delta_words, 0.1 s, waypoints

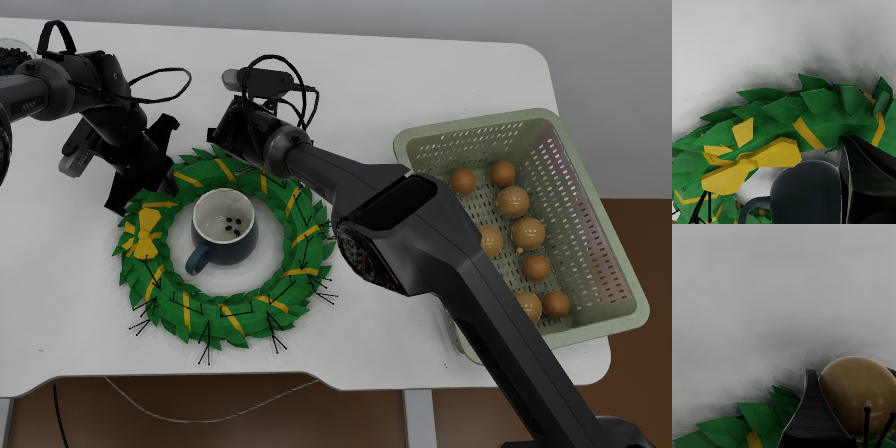R -9 817 500, 5 86 50, 100 -1 -7, 47. L -139 805 409, 32 95 3, 42 -17 89, 0. Camera 850, 11 90 41, 99 -12 0

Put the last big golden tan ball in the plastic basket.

R right 2 up 4 away 7 tipaway 0 close 44 L left 7 down 25 near 15 tipnear 2 cw 1 tipleft 1 open 1
